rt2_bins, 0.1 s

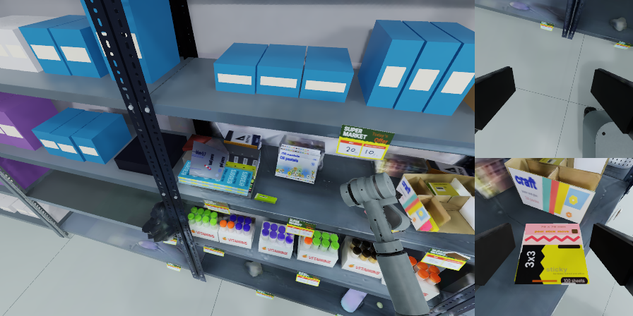R 691 -448 84, 32 -72 -62, -91 -41 0, 87. L 417 406 -278, 43 0 -90, -1 -100 -1, 88. Base. Camera 260 2 679, 74 4 -67, 3 -100 -2

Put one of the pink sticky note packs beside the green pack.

0 129 127 126 128 127 128 0 128 128 128 128 128 128 1 128 128 128
